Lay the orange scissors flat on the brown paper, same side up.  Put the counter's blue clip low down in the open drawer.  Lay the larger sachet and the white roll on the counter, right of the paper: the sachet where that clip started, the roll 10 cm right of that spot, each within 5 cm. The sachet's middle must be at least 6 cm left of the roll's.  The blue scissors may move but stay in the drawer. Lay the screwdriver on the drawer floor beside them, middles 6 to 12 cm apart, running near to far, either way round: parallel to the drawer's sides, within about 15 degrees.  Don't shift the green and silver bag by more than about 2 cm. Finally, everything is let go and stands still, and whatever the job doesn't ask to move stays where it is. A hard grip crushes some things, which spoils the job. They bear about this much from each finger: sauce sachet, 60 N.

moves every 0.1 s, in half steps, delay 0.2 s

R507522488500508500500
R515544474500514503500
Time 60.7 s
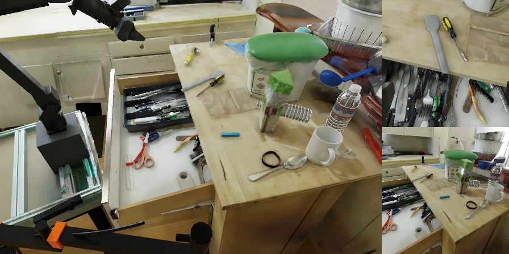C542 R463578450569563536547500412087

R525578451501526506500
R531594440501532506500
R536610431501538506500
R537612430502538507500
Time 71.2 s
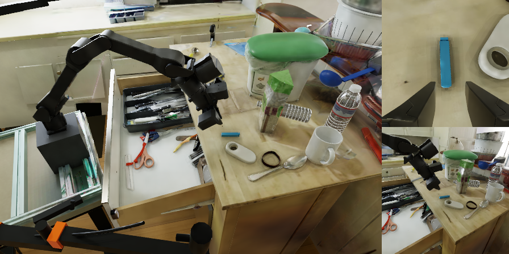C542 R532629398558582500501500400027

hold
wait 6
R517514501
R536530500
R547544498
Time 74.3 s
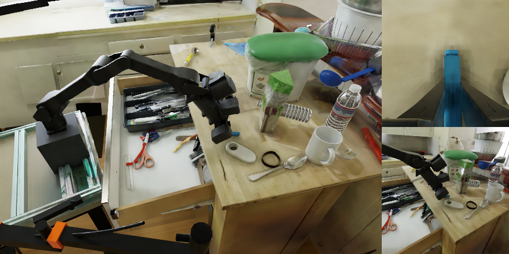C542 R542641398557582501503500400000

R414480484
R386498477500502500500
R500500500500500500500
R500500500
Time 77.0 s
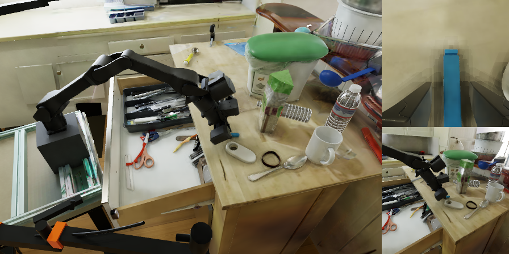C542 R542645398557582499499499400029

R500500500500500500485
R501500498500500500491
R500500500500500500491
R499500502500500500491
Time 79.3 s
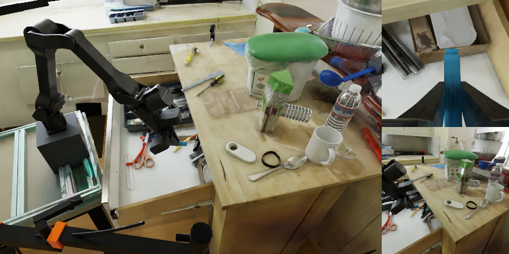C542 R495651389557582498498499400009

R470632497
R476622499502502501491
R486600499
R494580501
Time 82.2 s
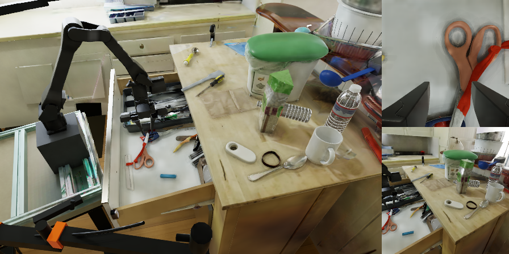C542 R460670425510589456403499477032

R492500507500508500500
hold
hold
hold
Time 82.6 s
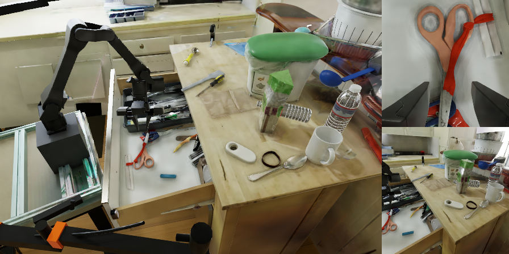C542 R455671429502589453400498493032

hold
hold
R498528496
R499556492
R497582485
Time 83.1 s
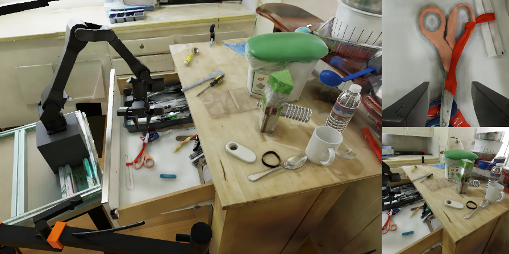C542 R455671429502589454400499492032

R498590483
R498576486
R498558486500502500500
R500540490
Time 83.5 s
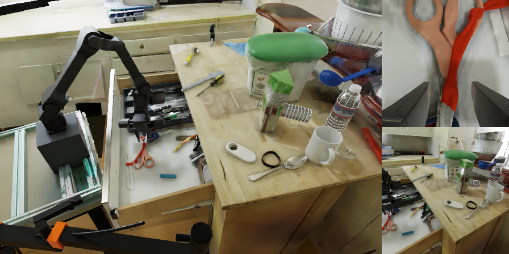C542 R455687427502589454400499493032

R502530494
R502514497
R501504498
hold
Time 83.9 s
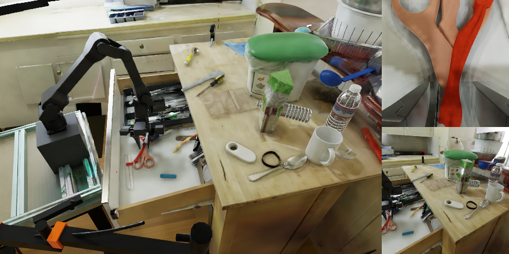C542 R455694425502589454400499494032

hold
R500500500500500500468
R500502500500500500468
R500500500500500500482
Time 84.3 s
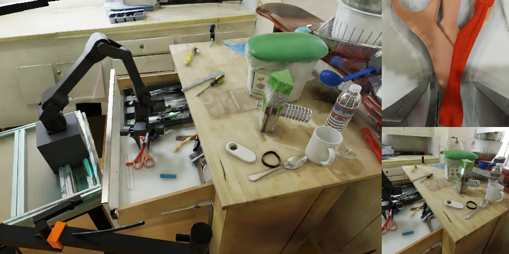C542 R455694425502589454400499494025

R502500501500500500489
R498500499499500502489
R500500500500500500489
hold
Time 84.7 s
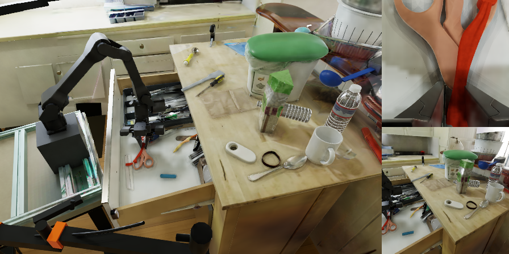C542 R455694425502589454400499494012

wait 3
R500472500
R500444500
R510414503500486497490
R521398506500474497490
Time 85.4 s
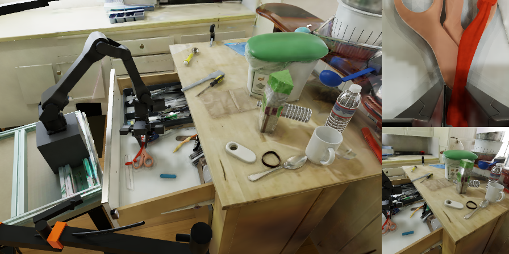C542 R455691425502589454400499494012

R538382509501454498490
R549372512504440498490
R560368514502432494490
R566370516499430492490
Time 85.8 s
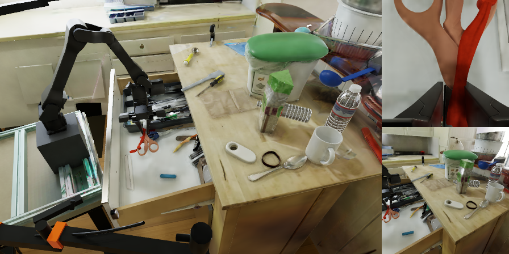C542 R460670427512590457404500472012

R581380520493428487490
R593388524487428485490
R608406528487430485490
R618418531487432487490
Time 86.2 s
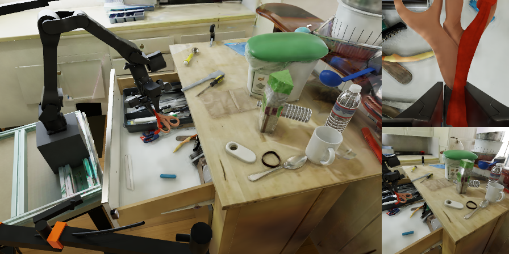C542 R475646431535588469429503429012

R628440534490434490490
R631456536492436491490
R636470537493438492490
R639478537493440492490
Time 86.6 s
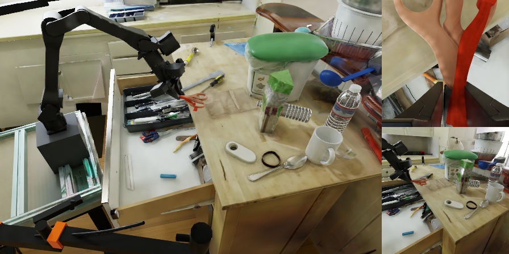C542 R499633437553583485470502405012

R631482536495444494490
R621484533495448494490
R596508526496464495490
R574534519498476496490
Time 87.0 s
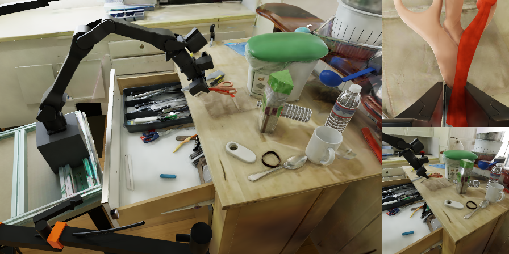C542 R526630445558581506510500400012

R546556513498490499490
R528564509
R516548502
R510532503
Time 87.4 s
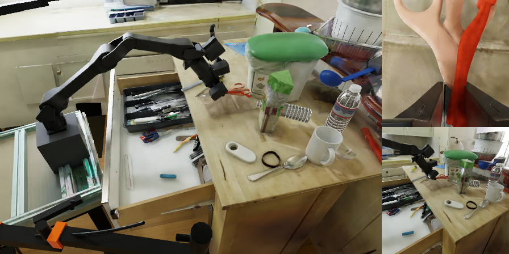C542 R539638448557581514524499403012

R503516502
R502504501
hold
hold
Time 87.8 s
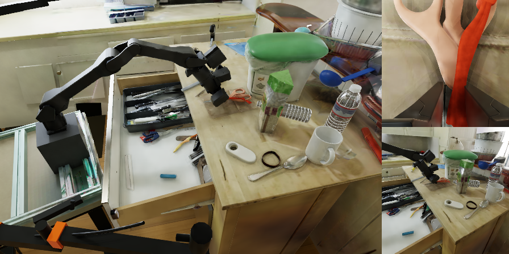C542 R540644448557581514524499403012

hold
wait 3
R501500498500500500521
R501500498500500500521
R498498499500498500519
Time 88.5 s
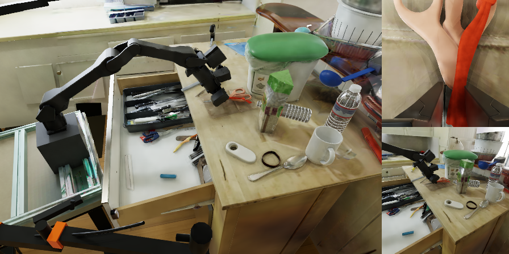C542 R541644448557581514524499403012

R500498500
R493478499
R487456500
R475446509501492498500
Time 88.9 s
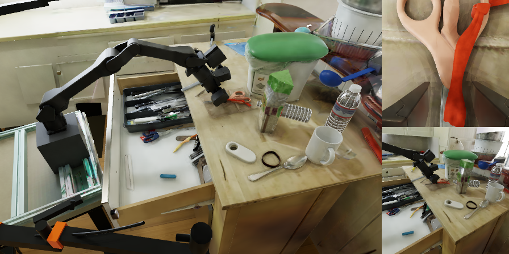C542 R540643448558581514524499403031

R470444522502482497500
R458460551502462494500
R453474570503446490500
R449484582504438488500
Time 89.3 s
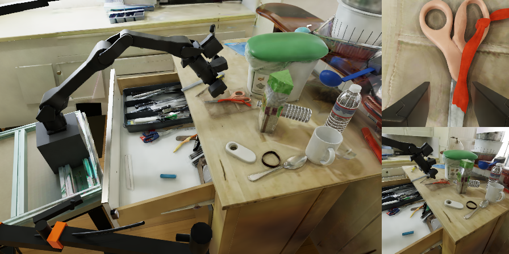C542 R536633451557579520532500405031

R449488582504438488500
R460486565505454491500
R470490548502466494500
R484496523501484498500
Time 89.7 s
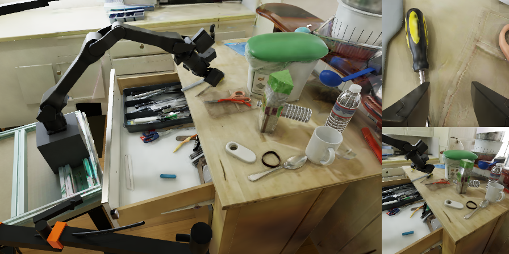C542 R527629467550574545567500426031

R496498505
hold
hold
hold
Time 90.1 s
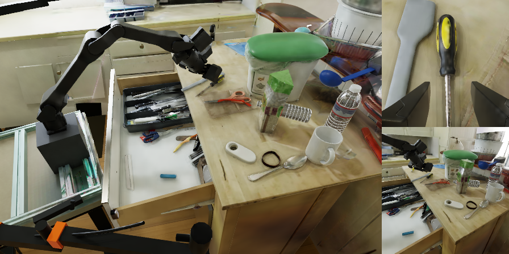C542 R524628471546573551574500433031

hold
R512516517
R524530528
R535546537
R538554542
R528548532
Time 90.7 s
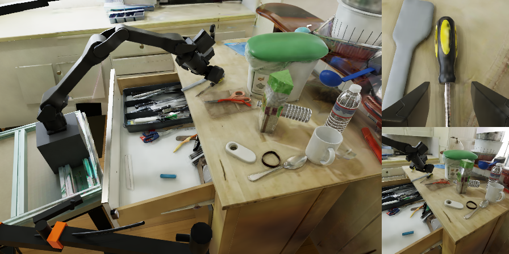C542 R527633474546573551574500433031

R517542518
R509532507
R505524504
R502512501
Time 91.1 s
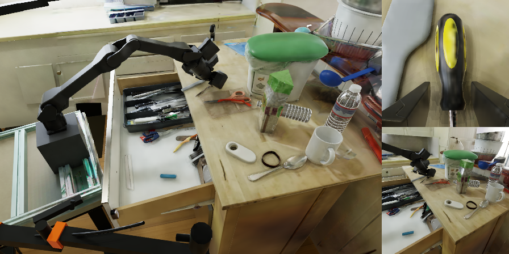C542 R531642480546573551575500433031

R500506500
hold
hold
hold
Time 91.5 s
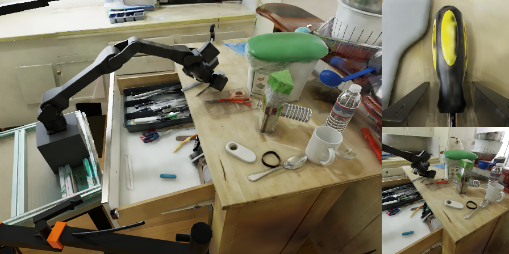C542 R532645480546573551574500433031

hold
R500500500500498500476
R500498500500498500476
R501500498501500498487
R500502500500500500489
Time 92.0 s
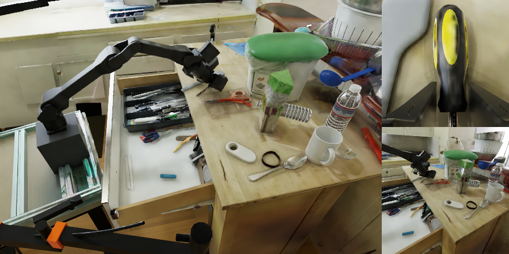C542 R532645480546573551575500433020

R500500500500500500489
R500498500500498500489
R494474495
R486448495
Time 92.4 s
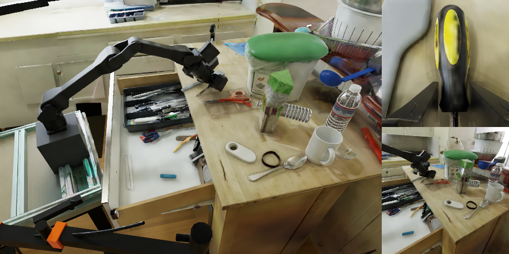C542 R532645480545573551575500434019

R468440480500506500490
R452446468500512500490
R420474446500522500490
R400490433502528501490
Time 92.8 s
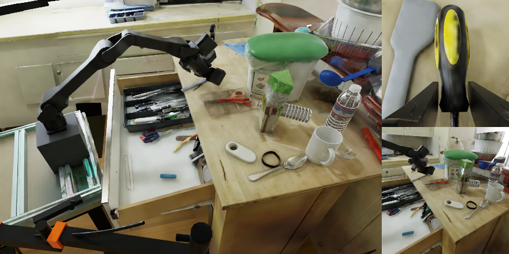C542 R527636478546573551574500432019

R386500425502532501490
R383496419502534501490
R385502416500534500490
R388508413500534500490
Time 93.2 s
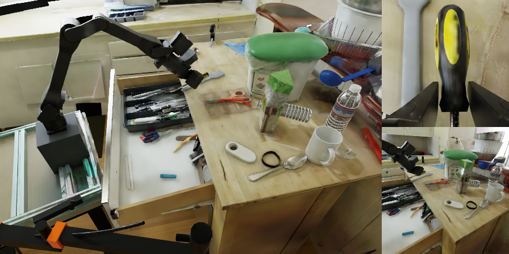C542 R507632464555573541559500419019

R399534409500530500490
R412550401500528500490
R438580401500522500490
R458594404500518500490
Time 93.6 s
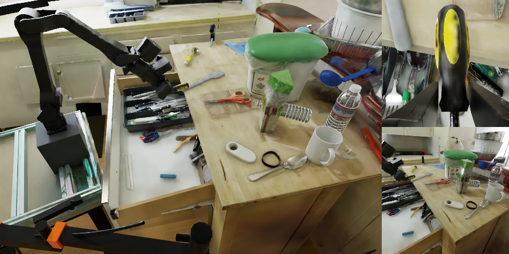C542 R486635446563573527540500408019

R483612411500512500490
R500618419500508500490
R510622425
R514622427499502502490
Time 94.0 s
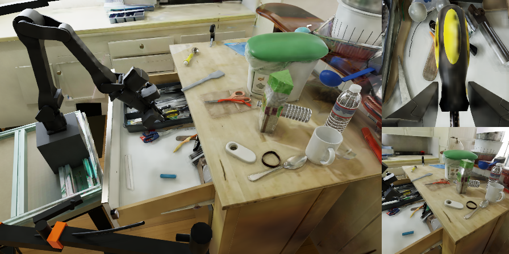C542 R478654427565573519529500404019

R513618437
R512612446
R509592472
R505576491
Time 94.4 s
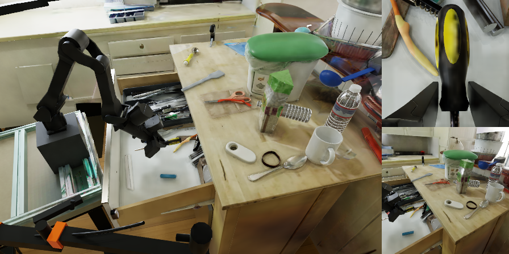C542 R480678414565574518527500404019

R503552500
R502536501
R502516501
R500506500
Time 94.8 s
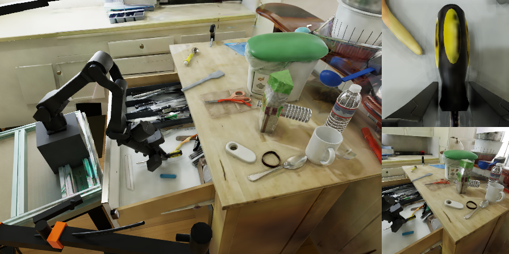C542 R481692411565574519528500404019

hold
hold
R501500498498502499520
R500500500500502500520
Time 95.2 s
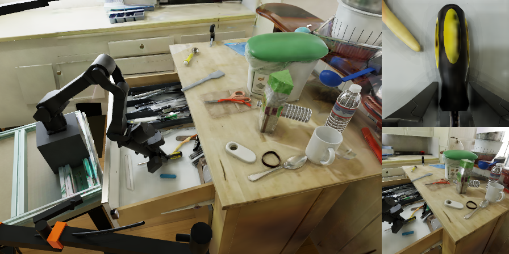C542 R481694411565574519527500404019

R500498500500500500516
R500498500
R499472502
R497446500
